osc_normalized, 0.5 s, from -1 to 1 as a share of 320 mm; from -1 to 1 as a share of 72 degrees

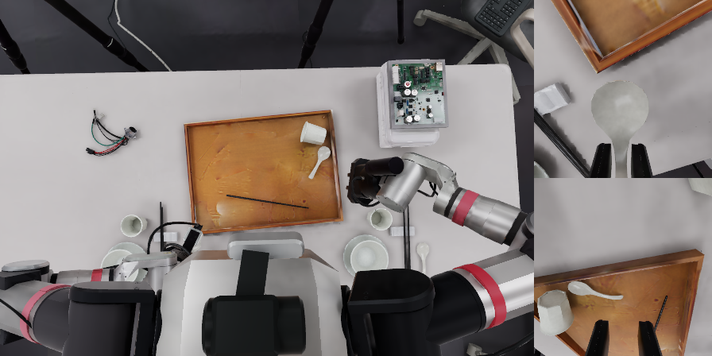R 219 -260 135, 4 23 -97, -99 16 0, 23. L 3 214 73, 1 -1 -100, -40 -92 1, 14. Camera 187 -27 1106, 5 0 -100, -2 -100 0

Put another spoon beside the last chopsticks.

[0.000, 0.000, 0.000, 0.000, 0.000, 0.000, 0.48, -0.123, 0.131, -0.114, -0.001, 0.004, 0.294, 1.00]
